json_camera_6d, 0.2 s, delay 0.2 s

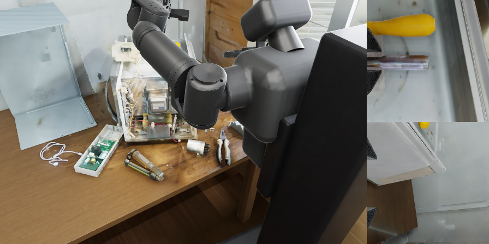R 209 -306 1275, -56 -20 81, 83 -20 53, 60. L -98 -334 1301, 1 58 81, -6 81 -58, 24. Camera 870, 0 -77 -63
{"right": {"position": [0.209, -0.306, 1.275], "rotation": [-0.056, -0.961, -0.272, 0.827, -0.197, 0.526], "gripper": 0.060}, "left": {"position": [-0.098, -0.334, 1.301], "rotation": [0.998, 0.039, -0.046, -0.059, 0.812, -0.581], "gripper": 0.024}}

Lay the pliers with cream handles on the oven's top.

{"right": {"position": [0.209, -0.306, 1.275], "rotation": [-0.058, -0.961, -0.272, 0.828, -0.198, 0.525], "gripper": 0.060}, "left": {"position": [-0.067, -0.350, 1.236], "rotation": [0.983, 0.134, -0.124, -0.181, 0.795, -0.579], "gripper": 0.024}}
